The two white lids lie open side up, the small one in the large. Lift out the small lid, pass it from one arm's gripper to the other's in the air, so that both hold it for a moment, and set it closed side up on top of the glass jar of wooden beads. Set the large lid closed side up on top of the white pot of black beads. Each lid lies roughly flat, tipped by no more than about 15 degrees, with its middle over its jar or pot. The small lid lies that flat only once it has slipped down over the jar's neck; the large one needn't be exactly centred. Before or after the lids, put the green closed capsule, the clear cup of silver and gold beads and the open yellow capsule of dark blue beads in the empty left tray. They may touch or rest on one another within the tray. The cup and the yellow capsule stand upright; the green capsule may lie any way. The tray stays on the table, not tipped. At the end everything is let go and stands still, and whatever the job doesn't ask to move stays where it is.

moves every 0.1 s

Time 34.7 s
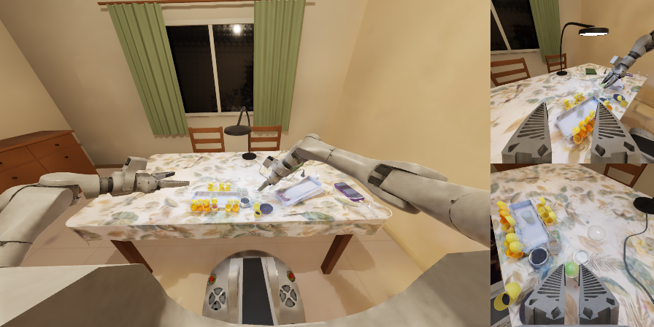C530 R518634411454584530555500584035e587562312 L422595384556542571579500438119e389569241 E500530

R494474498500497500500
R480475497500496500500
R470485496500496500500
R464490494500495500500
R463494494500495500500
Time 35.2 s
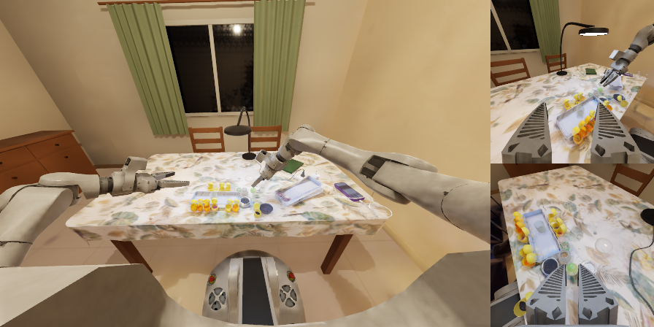C530 R506625409452584526549501587029e583559315 L422595384556542571579500438119e389569241 E500530

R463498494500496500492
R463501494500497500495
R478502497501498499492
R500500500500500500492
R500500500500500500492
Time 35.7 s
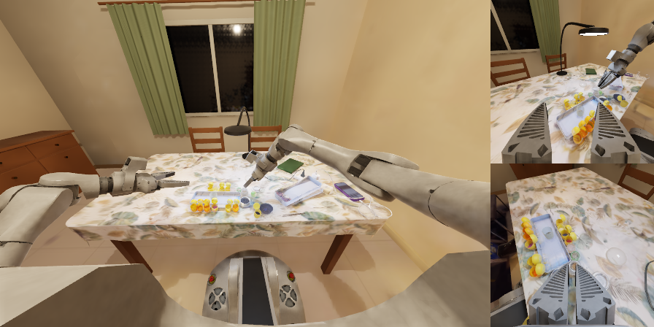C530 R496625406451584524546501589015e577559317 L422595384556542571579500438119e389569241 E500530

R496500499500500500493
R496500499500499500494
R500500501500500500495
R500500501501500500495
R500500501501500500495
